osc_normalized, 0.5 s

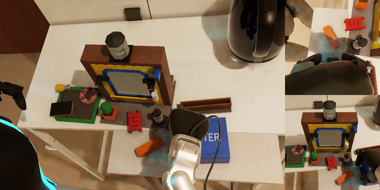R 246 -84 50, -11 50 -86, 98 19 -2, 45, tips -31 56 128, -30 110 124, -56 44 54. L 213 270 169, -14 -32 -94, 92 -39 -1, 32, tips 7 67 131, 4 106 135, 43 41 59. Camera 22 -196 708, 44 27 -86, 21 -96 -20

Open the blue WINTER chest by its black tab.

[-0.003, -0.002, 0.000, -0.007, 0.003, -0.005, 0.32, 0.002, 0.021, -0.002, 0.004, -0.015, -0.002, 0.000, 0.000, 0.000, 0.000, 0.000, 0.000, 0.000, 0.000, 0.000, 0.43, 0.000, 0.000, 0.000, 0.000, 0.000, 0.000, 0.000, 0.000, 0.000]
